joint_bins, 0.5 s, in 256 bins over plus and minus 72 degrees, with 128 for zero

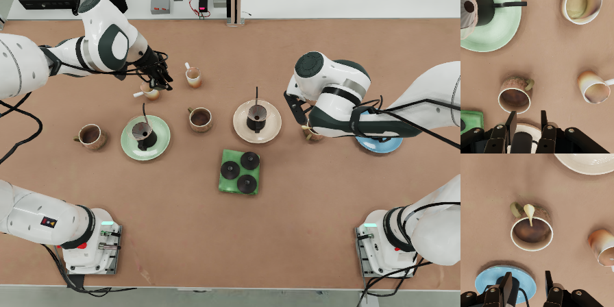R joints 46 -2 -5 -137 -28 123 -52, 390 -306 181, 15 -39 -91, 93 36 0, 44. L joints -16 1 -9 -130 -26 137 -98, 480 245 212, 0 -34 -94, 100 1 -1, 34. Camera -92 12 1041, 35 1 -94, 1 -100 -1

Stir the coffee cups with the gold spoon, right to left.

132 145 131 132 127 137 140 126 128 128 128 128 128 128 128 97
